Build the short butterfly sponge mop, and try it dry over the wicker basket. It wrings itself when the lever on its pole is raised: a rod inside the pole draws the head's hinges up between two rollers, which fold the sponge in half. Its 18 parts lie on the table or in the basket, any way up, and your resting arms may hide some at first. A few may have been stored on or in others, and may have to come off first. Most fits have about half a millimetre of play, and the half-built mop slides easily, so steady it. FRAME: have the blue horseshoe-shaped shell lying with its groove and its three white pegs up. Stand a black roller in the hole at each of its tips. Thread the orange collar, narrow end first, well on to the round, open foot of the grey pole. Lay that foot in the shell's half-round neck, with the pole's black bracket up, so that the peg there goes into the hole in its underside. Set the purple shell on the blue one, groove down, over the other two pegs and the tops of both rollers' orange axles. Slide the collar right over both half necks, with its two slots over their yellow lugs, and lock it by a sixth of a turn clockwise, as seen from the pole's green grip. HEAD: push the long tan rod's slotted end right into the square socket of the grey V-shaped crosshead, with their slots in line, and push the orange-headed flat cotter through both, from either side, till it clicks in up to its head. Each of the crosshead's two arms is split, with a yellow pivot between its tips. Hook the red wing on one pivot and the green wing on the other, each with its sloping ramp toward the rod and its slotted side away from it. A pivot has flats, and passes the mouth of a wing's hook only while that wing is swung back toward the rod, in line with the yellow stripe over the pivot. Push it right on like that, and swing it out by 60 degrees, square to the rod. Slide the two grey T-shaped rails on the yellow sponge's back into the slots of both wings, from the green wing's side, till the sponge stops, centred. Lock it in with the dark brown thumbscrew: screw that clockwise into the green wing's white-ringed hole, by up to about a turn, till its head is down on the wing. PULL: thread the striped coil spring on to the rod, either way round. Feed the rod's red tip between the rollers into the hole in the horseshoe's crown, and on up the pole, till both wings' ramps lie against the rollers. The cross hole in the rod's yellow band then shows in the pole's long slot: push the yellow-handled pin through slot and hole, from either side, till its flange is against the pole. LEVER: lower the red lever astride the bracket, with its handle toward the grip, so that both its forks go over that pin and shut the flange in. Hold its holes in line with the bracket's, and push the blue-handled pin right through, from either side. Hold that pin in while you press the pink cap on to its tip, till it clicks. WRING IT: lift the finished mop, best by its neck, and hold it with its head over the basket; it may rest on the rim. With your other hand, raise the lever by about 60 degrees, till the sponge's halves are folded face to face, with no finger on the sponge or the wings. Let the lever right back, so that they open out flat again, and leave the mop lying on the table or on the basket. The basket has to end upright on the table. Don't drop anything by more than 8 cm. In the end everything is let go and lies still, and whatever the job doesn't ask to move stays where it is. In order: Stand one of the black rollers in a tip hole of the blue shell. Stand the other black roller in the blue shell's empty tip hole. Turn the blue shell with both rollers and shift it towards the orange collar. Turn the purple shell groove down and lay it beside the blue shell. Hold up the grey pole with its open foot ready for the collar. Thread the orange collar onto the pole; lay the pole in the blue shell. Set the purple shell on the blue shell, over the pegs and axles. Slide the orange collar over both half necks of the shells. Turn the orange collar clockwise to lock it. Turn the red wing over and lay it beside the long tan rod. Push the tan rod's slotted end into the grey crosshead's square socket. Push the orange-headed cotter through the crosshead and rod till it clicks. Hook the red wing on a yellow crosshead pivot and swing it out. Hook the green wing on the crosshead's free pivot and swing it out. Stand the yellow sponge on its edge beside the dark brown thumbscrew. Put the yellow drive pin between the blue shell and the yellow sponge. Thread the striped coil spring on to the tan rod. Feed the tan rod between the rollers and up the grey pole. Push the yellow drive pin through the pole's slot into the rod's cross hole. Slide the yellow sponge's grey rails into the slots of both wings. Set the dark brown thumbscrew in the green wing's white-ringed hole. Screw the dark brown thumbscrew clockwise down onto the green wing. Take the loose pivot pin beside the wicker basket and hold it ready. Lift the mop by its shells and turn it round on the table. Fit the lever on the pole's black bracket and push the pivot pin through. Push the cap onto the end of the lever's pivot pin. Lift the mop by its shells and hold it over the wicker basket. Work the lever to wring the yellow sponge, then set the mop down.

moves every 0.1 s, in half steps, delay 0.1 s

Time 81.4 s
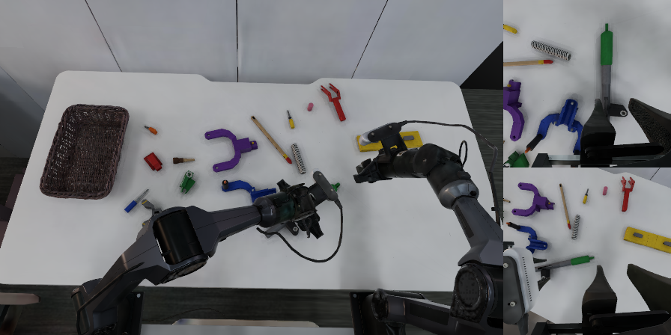C566 R578686333480591537590502543045 L537712311519596522558508419051

L505544511502498501500
L507540513
L509532512
L513522511
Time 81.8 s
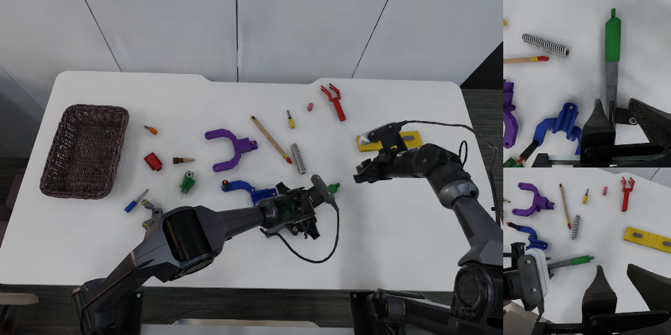C566 R578686333480591537590502543045 L537720312516596523557510419051

L513512509
L513510509
L512510507
L512512507
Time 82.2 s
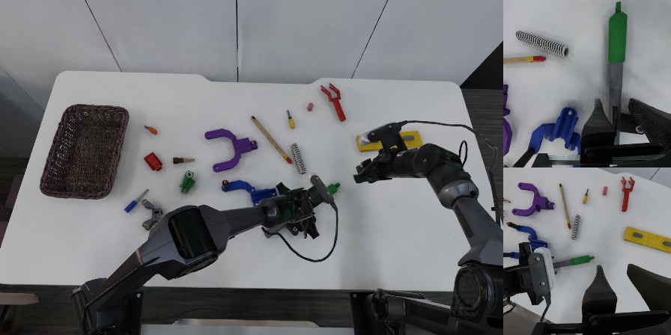C566 R578686333480591537590502543045 L537723313516596523557510419051

L512514507
L512512507
L510506506
L510500506
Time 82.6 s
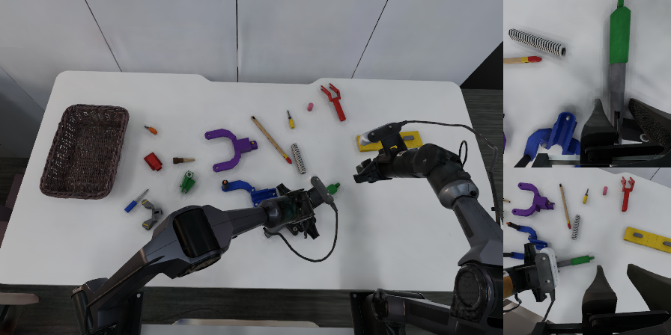C566 R578686333480591537590502543045 L538726313516596523557510419051

L509496504
L507496504
L507496504
L507496504
L507498502
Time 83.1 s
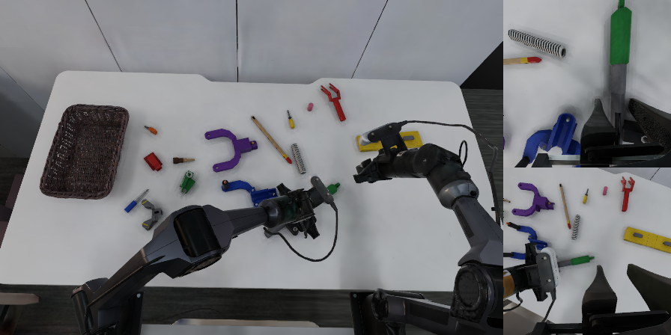C566 R578686333480591537590502543045 L538726314516596523558510419051

L504498501
hold
hold
hold
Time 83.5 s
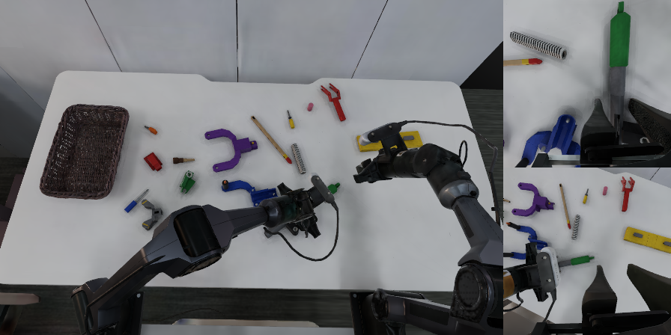C566 R578686333480591537590502543045 L539726314517596524558509419051

L500500500500500500460
L500500500500500500460
L500500500500500500465
L500500500500500500481
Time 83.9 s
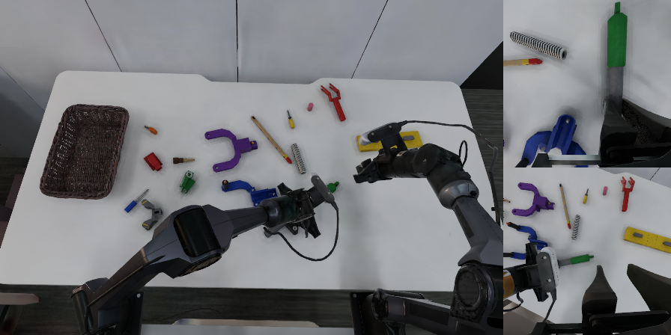C566 R578686333480591537590502543045 L539726314517596524558509419021

L500500500500500500481
L500500500500500500481
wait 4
L498474500
L498448500
L483414506499498488490
L471382516500498475490
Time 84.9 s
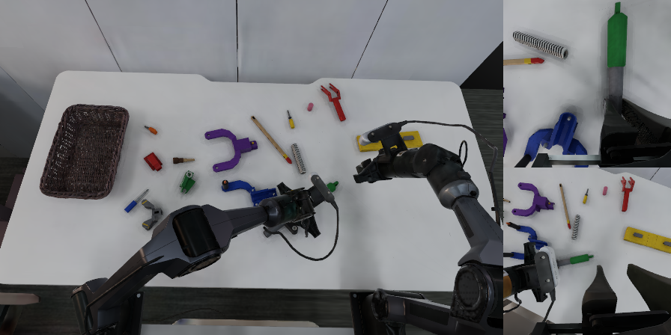C566 R578686333480591537590502543045 L538721314518595524558509419021

L458368523499498463490
L453368525500498459490
L452370523499498457490
L452372523499498457490
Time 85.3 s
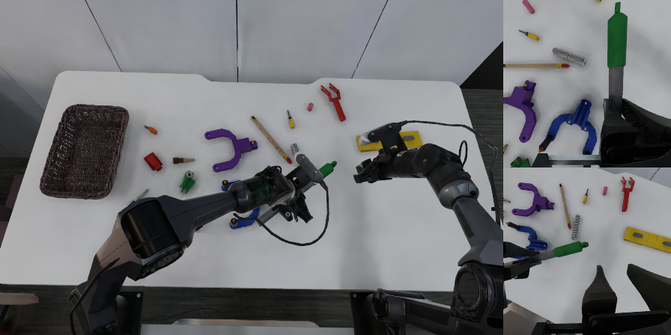C566 R578686333480591537590502543045 L531702319534591524561498421021

L452372521499500455490
L454370520501500454490
L454370520501500454490
L452370521501498456490
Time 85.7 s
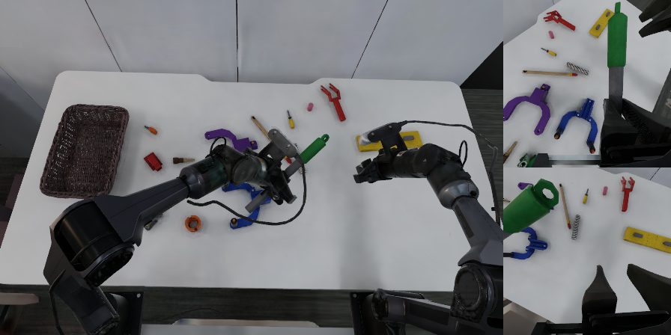C566 R578686333480591537590502543045 L522679324557579524560481422021

L451370517499500457490
L452372512499502457490
L469414502498504469490
L489454490498504484490
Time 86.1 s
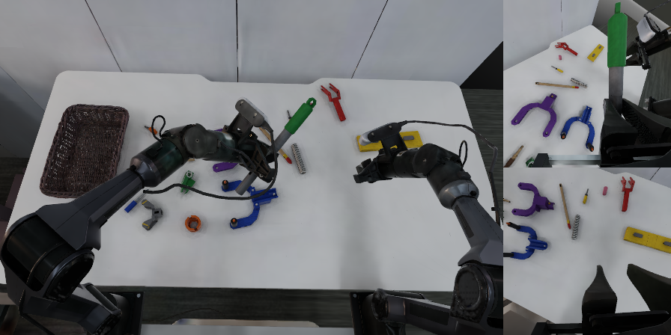C566 R578686333480591537590502543045 L514661330571565527557470423021

L502484485498504492490
L504494483497504497490
L504492484
L502492485
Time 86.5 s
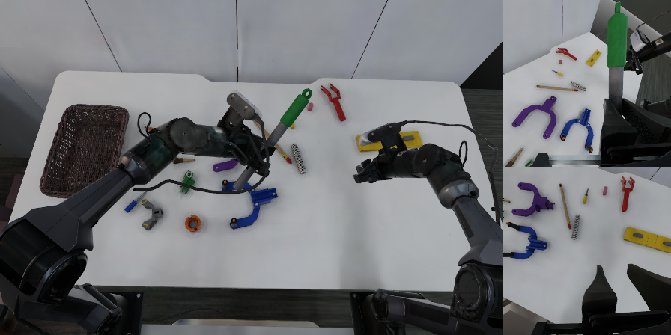C566 R578686333480591537590502543045 L513658330573563527556468424021

L503492487
L504494491
L503498495
hold
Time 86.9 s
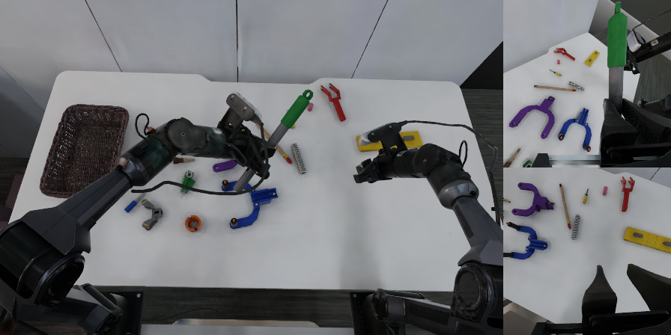C566 R578686333480591537590502543045 L513657329574562526555466423021

hold
hold
R467474498504506515500
R431448497507514533500
R404430496504520547500
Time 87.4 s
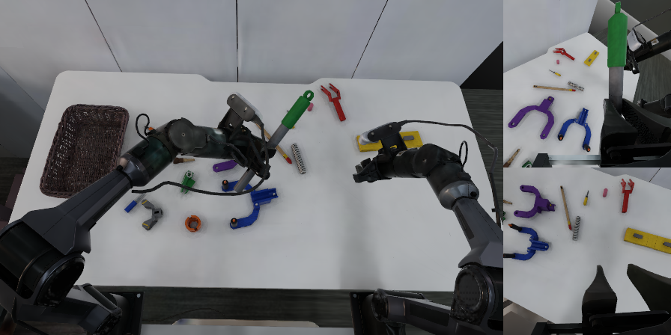C566 R576684334478589539591504542045 L513657328574562526554466423021

R391424493499520554500
R389420493496520557500
R389416495494518557500
R389414495490514558500
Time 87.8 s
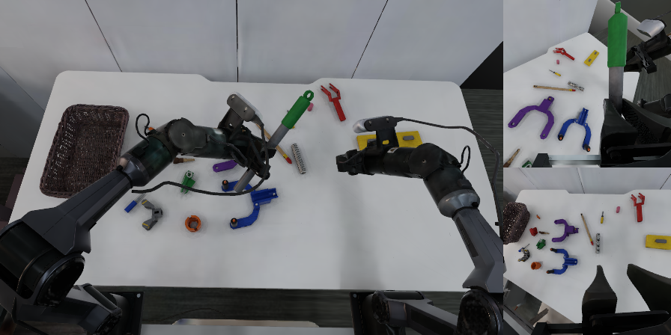C566 R559673333460580544591528532045 L513657328574562526554466423021

R389412495486512559500
R391412493482508558500
R391412493478506559500
R391414493474504558500
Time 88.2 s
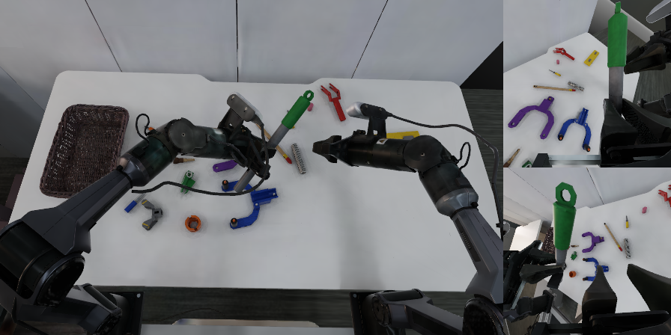C566 R541660332440567543579557522045 L513657328574562525554466423021

R389418493469504557500
R424446495477502539500
R460472496485500522500
R483490498494498510500
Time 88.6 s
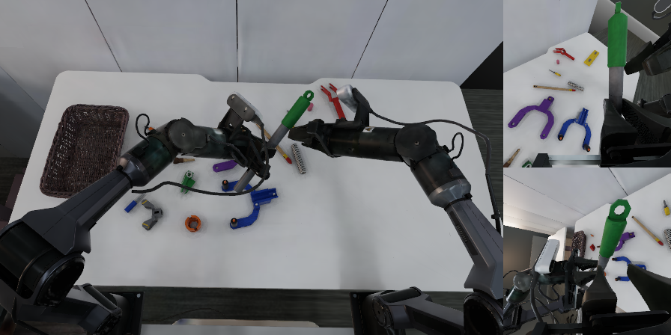C566 R526649331425554538562577512045 L513657328574562525554466423021

R491496498497496505500
R494498500
R494498500
R494498501
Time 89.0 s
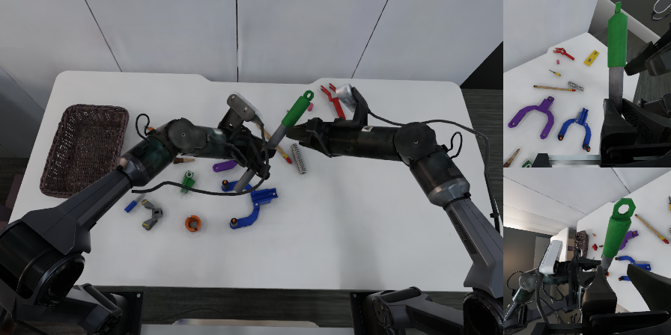C566 R525648331424553537560579510045 L513657328574562525554466423021

hold
hold
hold
hold
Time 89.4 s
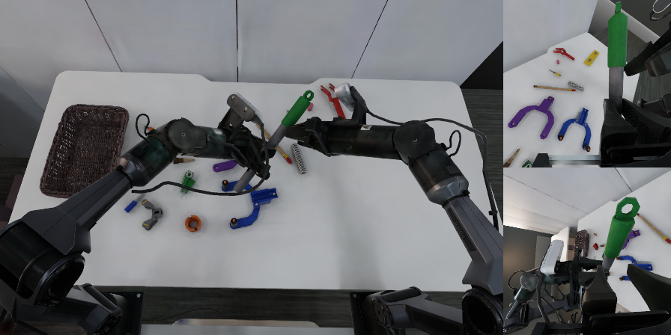C566 R525648331423553536560580511045 L513657328574562525554466423021

hold
R487510507498502499500
R476516512
R475520515497504497500
R480518518499504496500
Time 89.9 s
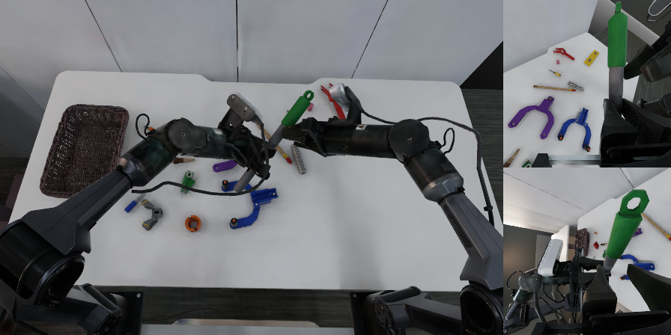C566 R522650332423553534559580510045 L513657328574562525554466423021

R484514519501506496500
R488514518501504496500
R493510514
R493510514
